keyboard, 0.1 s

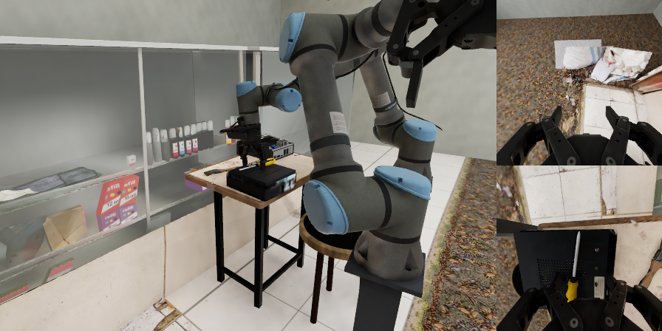R 23 405 1087, 8 99 -7, -73 11 68, 88. L 189 42 257, -25 87 -42, -84 1 53, 87. Camera 469, 0 34 94, 100 0 0

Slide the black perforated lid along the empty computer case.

R> d4 s3
